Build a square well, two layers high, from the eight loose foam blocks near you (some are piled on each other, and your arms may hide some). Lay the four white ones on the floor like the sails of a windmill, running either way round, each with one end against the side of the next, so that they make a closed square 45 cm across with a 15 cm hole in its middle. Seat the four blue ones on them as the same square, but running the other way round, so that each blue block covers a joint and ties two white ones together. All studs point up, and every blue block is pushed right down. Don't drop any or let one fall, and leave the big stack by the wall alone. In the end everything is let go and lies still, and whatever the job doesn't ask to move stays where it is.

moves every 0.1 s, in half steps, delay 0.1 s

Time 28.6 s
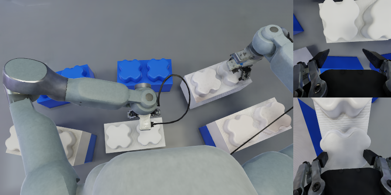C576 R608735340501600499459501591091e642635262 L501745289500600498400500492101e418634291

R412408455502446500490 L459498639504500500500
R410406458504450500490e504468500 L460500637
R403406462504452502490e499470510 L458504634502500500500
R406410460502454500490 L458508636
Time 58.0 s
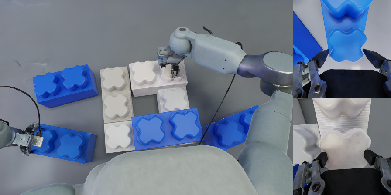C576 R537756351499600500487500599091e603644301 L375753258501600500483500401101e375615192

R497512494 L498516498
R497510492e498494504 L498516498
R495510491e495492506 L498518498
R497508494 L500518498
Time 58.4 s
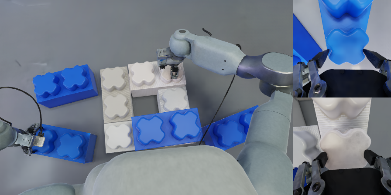C576 R536758350498600500487500599091e603645301 L375756258500600500483500402101e374616194

R497510494 L498518498
R493510491 L498518498
R497514492 L498518498
R501514494 L500518498
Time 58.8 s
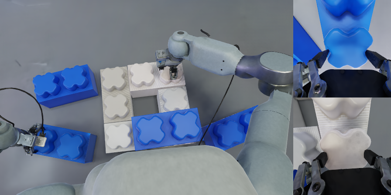C576 R535760349499600501487499599091e602645301 L375760258500600500483500402101e374617197

R502510496 L500510498
R502508498 L500504498
R502506498
R502504496
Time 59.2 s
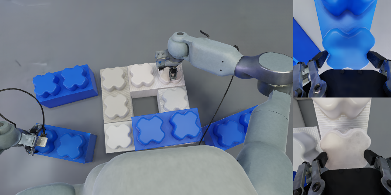C576 R534761349498600501487499599091e601646301 L375761257500600500483500402101e373617199

R502504496
R502504496
R502504496
R502504498
hold
R502502498500500500514 L498500498502500500460
R500500498500500500511 L498502498502500500460
R500498498500500500510 L500500498500500500469
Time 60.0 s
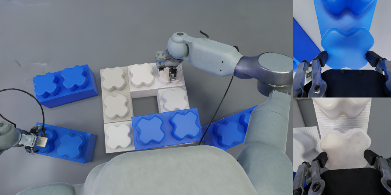C576 R534761349499600501487499599092e601646301 L375761257500600500483500401092e373617199

L500500498500500500469
R500482502 L500500496500500500469
R500468502 L500498496
R500448502e511458507 L500480498
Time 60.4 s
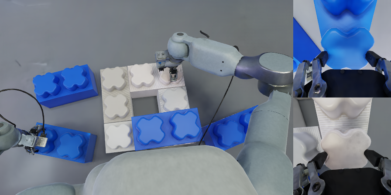C576 R535760349499600500487500599101e602644301 L375761257500600500483500401091e374617198

R498436502e511442511 L502464500500502500490
R508434505 L515430526502516500490
R518438504502496498500e520442502 L527404547502530500490
R553462489502494498500e546462481 L532382562504538498490
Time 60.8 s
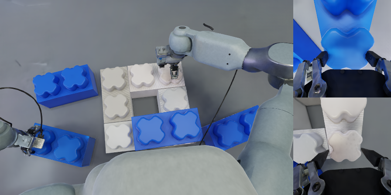C576 R535748348498600500487500599101e605634303 L376752257500600497476497403091e375616192

R581480476500492500500 L528372563506540499490
R612496463500490498500 L524366561506540501490
R621498458500490498500 L524364559506540501490e505488488
R624498451500488500500 L538370564506540499490e497488506
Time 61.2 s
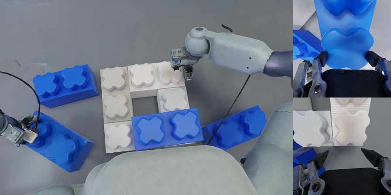C576 R553745343499600500481499598101e617627295 L381728266500600498450498413091e377615187

R624494451500488500500 L546378561504540500490
R617492440500490500500 L573404568504540500490
R610492431500490500500 L595424576504538500490
R592494409498490500500 L617454573504538500490
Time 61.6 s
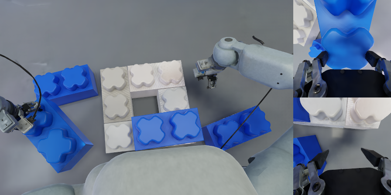C576 R578745333500600501473499596101e634622279 L393707278500600498429499430091e375616193

R575496393498492500500 L623472569504536500490
R553500377500492502500 L631488556502536500490
R542502370500494502500 L634496550502536500490
R530506366 L634504542502536500490
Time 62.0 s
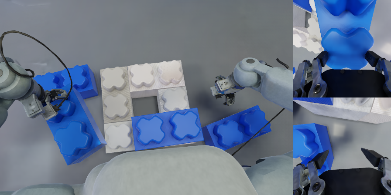C576 R594745311501600501467499595101e646620256 L418702290500600499414500450091e372621214

R526508370500496502500 L631510538502536500490
R526512370498494502500 L631514532500534500490
R525516372498494502500 L632518526500534500490
R523516394 L613518520500528500490
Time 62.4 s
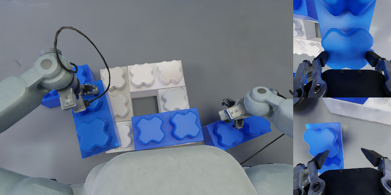C576 R602747286501600501464499593101e651619232 L445705298500600500404500472091e376623240

R519516410 L593516514500522500490e540488595
R514510441500498502500e498476462 L561512508500514500490e531474566
R508506459e498476482 L537504508502510500490
R504502484 L513502507
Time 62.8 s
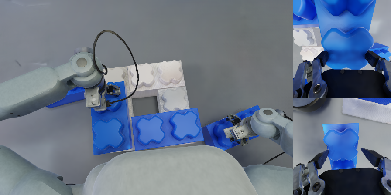C576 R606750270500600500463500593101e651616218 L462708299500600499401500486091e383623258

R501500494 L506500505
R500498504 L500498504
R500498504 Le502490502
R500498504
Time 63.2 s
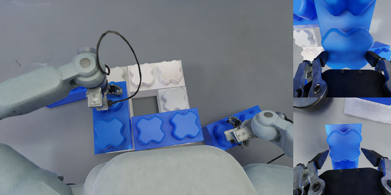C576 R606750268500600500462500593101e651615218 L463708300500600500401500487091e384622260

R500498504
hold
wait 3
R500506500 L504506498
R500514500 L508512499496500502490
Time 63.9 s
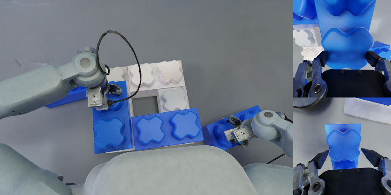C576 R606750269499600501462499593101e651615218 L464708300500600500401500487091e384621260

R502518496 L506518499e510478517
R503520494 L500520500e507470511
R503520494 L492518501
R503520494 L496520502
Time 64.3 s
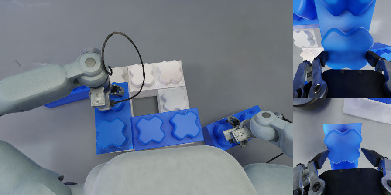C576 R606753269499600501462499592101e651616220 L465711300500600498401500487091e386618263

R502518496 L496522500e504482504
R502518496 L496522498e505476507
R502520496 L494518499
R503520494 L496520500
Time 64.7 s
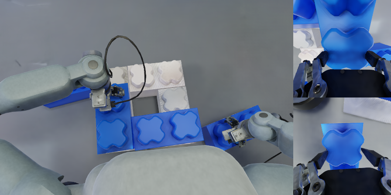C576 R606756269499600501462499592101e651616224 L465715300500600498401500487091e387616264

R503520494 L498522500
R502518496 L498522498e505486507
R504518496 L496522498e507482507
R504520496 L494518501
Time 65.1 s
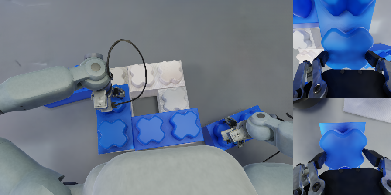C576 R605759269499600501462499592101e652617228 L465719300500600498401500487091e387615265

R505514494 L496520502
R503506494 L498520500
R502502496 L496522498
L496522498
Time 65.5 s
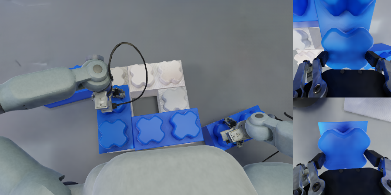C576 R606761269499600501462499593101e652618230 L465723300500600498401500487091e388615266

L496516498e504492504
L499510494e504490504
L497506492
L497506492
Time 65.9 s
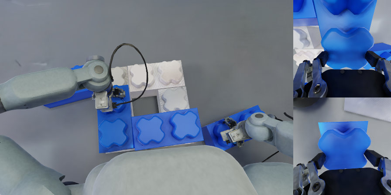C576 R606761269499600501462499593101e652618230 L465724301500600499401500487091e389614267

L499506492
L499506492
L497506492
L497506492
R500500498500500500460 L497506492498500500514
R500502498500500500460 L497504492498500500511
R500500500500500500468 L499504492498500500510
